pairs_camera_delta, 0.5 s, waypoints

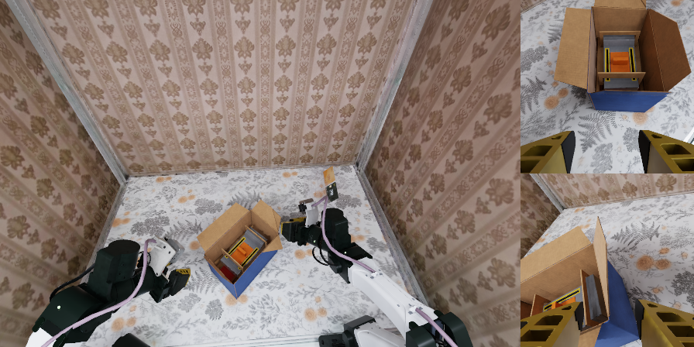R 94 164 797, -66 -18 73, 75 -9 66, 40. L -212 242 641, 50 3 87, 75 48 -45, 49. Camera 896, -1 -67 -74

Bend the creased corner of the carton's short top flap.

R: position x=-15 y=-10 z=+16 rotation rx=+1.6 ry=-0.2 rz=+0.0 grip=+1 | L: position x=+0 y=+0 z=+0 grip=+1
